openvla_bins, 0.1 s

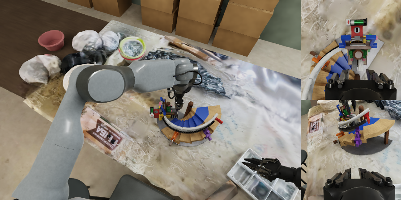R 405 262 758, -61 -3 79, 71 -47 53, 21. L 137 34 929, 3 52 85, 0 -85 52, 44. Camera 949, 0 -53 -85

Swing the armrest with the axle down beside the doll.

116 119 130 133 129 109 63 126 124 121 121 133 121 128
